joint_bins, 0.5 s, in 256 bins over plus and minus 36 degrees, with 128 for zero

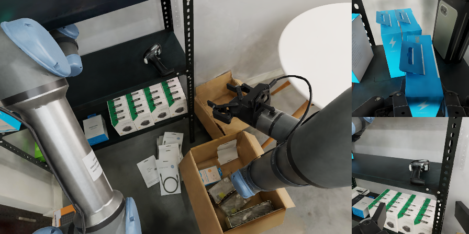R joints -51 -130 -129 65 105 -4, 525 8 922, 57 79 -24, 81 -59 -1, 87. L joints -58 -133 -90 -34 147 -75, 553 785 883, -34 78 -53, 92 40 0, 36. Camera 78 -3 1536, 48 18 -86, 19 -98 -10

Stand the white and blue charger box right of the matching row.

128 128 128 128 128 128 255 128 127 128 130 128 128 0
